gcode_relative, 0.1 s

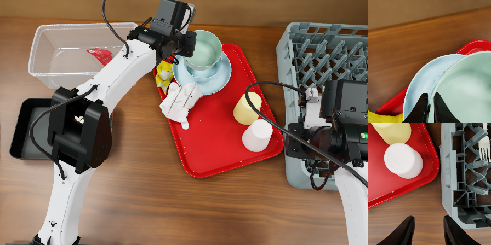R 265 -269 207, 36 -3 -93, -7 -100 1, 28. L 587 -1 133, 65 -26 -72, -30 -95 8, 7. Camera 27 -31 817, 40 2 -91, 5 -100 0

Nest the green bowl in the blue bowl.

T1 G91 G1 X0.0 Y0.0 Z0.0 A0.0 B0.0 C0.0 S28.3
T2 G91 G1 X-0.3 Y-0.2 Z-0.2 A0.2 B0.1 C0.0 S1.3
